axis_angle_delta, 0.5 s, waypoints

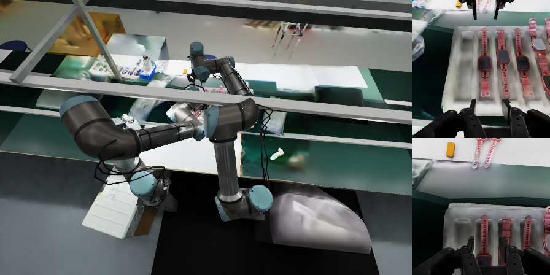R 726 112 160, 14 2 -99, 8 -100 -1, 46. L 512 93 150, 40 3 -92, 8 -100 0, 46. Camera -159 -21 1058, 47 3 -88, 10 -99 2

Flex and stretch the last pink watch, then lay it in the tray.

right position: -0.3 0.0 0.3; rotation: 0.13 -0.98 0.11 0.1; gripper: 4.6
left position: -0.3 0.1 0.2; rotation: -0.10 -0.22 0.97 0.1; gripper: 4.6
